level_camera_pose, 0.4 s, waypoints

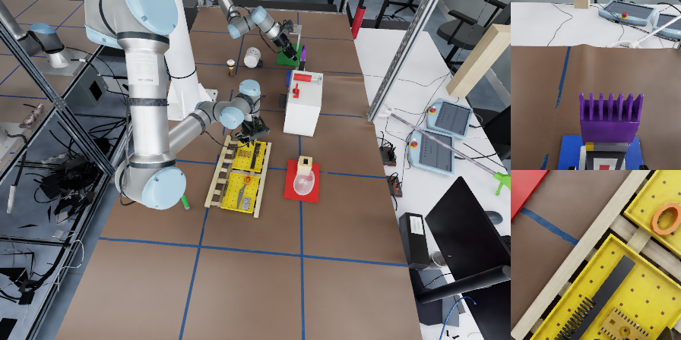R -11 920 788, 0 100 0, -89 0 -46, 22. L 241 857 1398, 71 70 -6, -7 -2 -100, 59. Camera 1014, 1 82 57, 100 -1 0
R497730447500600500411500454022 L560714599571570494493498400059

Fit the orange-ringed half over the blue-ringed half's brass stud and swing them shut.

R499726416500600500401500510023
